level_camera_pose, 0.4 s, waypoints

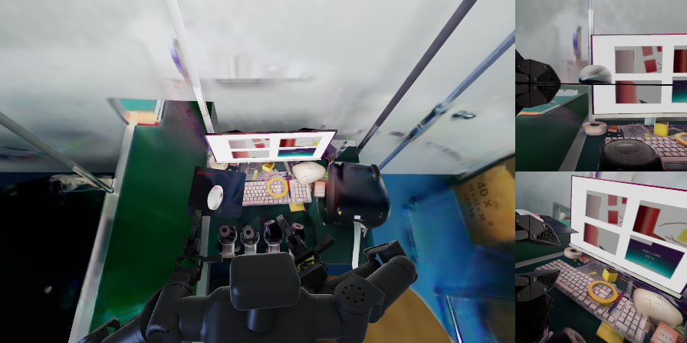R 110 1071 256, -37 39 84, 41 88 -23, 37. L -236 1091 293, 9 1 100, -1 100 -1, 2. Camera 1287, 1 91 41, 100 -1 0
R528768314463539584541588477037 L441773323509501600499600499002

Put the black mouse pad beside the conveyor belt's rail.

R527769316469525592527595483037 L456772328512501599500600499000
